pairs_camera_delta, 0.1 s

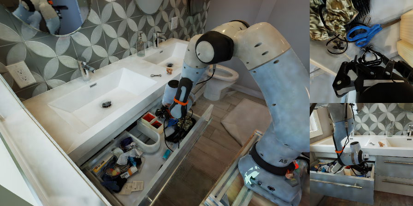R 70 95 1088, -10 59 80, -93 24 -29, 84. Camera 524, 0 -77 -64

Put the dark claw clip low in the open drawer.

position x=+1 y=-3 z=-4 rotation rx=-0.1 ry=+0.0 rz=-0.1
